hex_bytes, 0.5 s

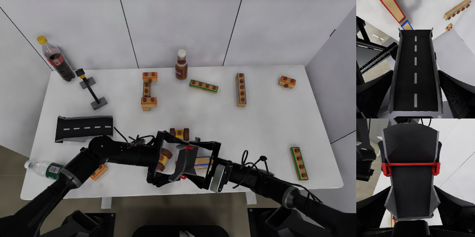R 35 664 181, -94 10 34, 25 -48 84, 92. L 3 624 166, 90 43 0, 24 -50 84, 99. Camera 852, 0 90 43, 100 0 0

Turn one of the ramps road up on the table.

8008008008008008000008058058047F2803808335
